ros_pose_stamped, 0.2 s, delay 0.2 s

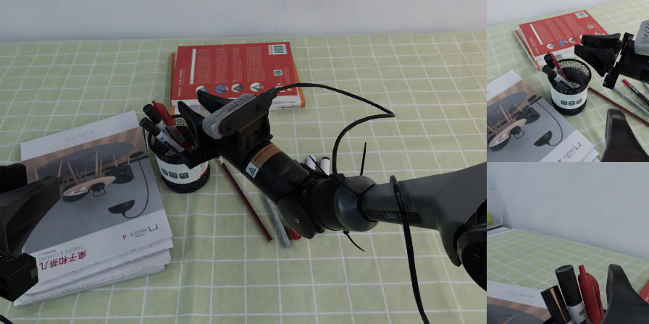R 445 121 156, 72 69 5, 69 -72 -3, 27. L 200 210 304, 83 -35 -43, -39 -92 0, 26. Camera 21 32 558, 62 3 -78, 2 -100 -3
right_pose: {position: {x: 0.4450, y: 0.1213, z: 0.1557}, orientation: {x: -0.642, y: -0.247, z: -0.671, w: 0.277}}
right_gripper: {position: 0.0270}
left_pose: {position: {x: 0.1998, y: 0.2099, z: 0.3039}, orientation: {x: 0.828, y: -0.168, z: 0.524, w: 0.106}}
left_gripper: {position: 0.0261}

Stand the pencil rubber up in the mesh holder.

right_pose: {position: {x: 0.4280, y: 0.1056, z: 0.1624}, orientation: {x: -0.637, y: -0.245, z: -0.676, w: 0.279}}
left_pose: {position: {x: 0.1996, y: 0.2099, z: 0.3069}, orientation: {x: 0.827, y: -0.167, z: 0.526, w: 0.108}}
left_gripper: {position: 0.0271}
